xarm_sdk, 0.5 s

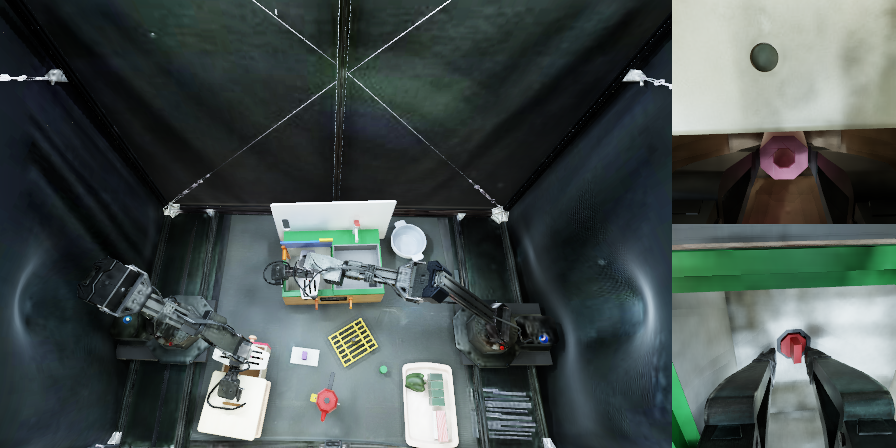R 152 84 35, 5 9 -99, 100 5 6, 21. L -91 253 42, -9 1 -100, 18 98 0, 34. Camera -219 17 1239, 44 -1 -90, 1 -100 2
right.set_servo_cartesian([151.6, 84.3, 34.9, 176.8, -5.0, 93.3])
right.set_gripper_position(268)
left.set_servo_cartesian([-91.2, 253.0, 42.3, -179.9, -5.0, 169.9])
left.set_gripper_position(438)

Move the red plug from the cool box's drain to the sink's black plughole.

right.set_servo_cartesian([154.6, 86.9, 50.5, 176.4, -6.2, 93.2])
right.set_gripper_position(261)
left.set_servo_cartesian([-91.2, 253.0, 42.3, -179.8, -5.1, 169.9])
left.set_gripper_position(0)
